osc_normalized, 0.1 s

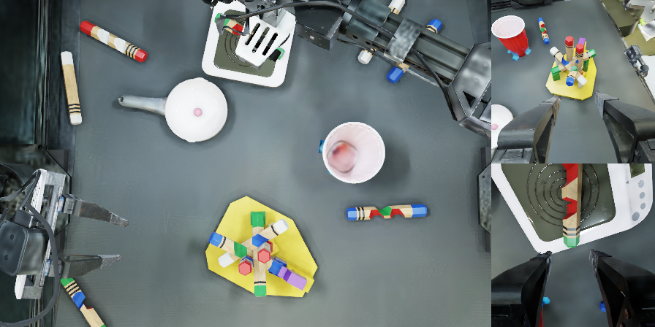R 265 -13 98, 0 2 -100, 85 -52 -1, 38. L -53 199 258, -16 -83 -53, -98 19 0, 35. Camera 7 -5 863, 7 6 -100, 0 -100 -6

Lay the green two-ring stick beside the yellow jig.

[0.001, -0.002, 0.000, 0.000, 0.000, 0.000, -0.21, 0.000, 0.000, 0.000, 0.000, 0.000, 0.000, -0.13]
